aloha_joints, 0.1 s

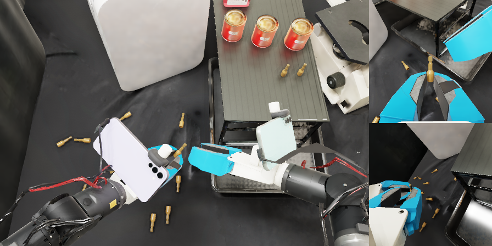R joints -9 66 -37 70 62 79, 279 -63 195, 44 76 -47, 42 -64 -65, 26. L joints -43 64 -43 1 24 138, 281 -10 157, 54 -54 -64, -74 -67 -5, 11. Camera 47 -20 886, 40 -1 -92, 1 -100 2
[-0.747, 1.123, -0.746, 0.025, 0.412, 2.415, 0.08, -0.149, 1.146, -0.651, 1.229, 1.088, 1.384, 0.19]

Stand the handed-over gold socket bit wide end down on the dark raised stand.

[-0.747, 1.123, -0.747, 0.025, 0.412, 2.415, 0.00, -0.093, 1.162, -0.644, 1.256, 1.032, 1.375, 0.19]
